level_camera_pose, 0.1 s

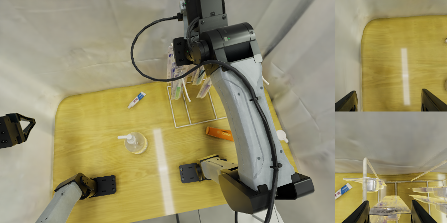R 55 398 326, -13 78 61, 98 1 20, 41. L -384 397 100, -10 86 49, 99 2 16, 61. Camera 723, -1 95 32, 100 1 0
R514599331487578561598501520041 L404599275490586549599502516061

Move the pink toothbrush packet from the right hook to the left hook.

R514600332487578561598501520038 L404599275490586550599502516062
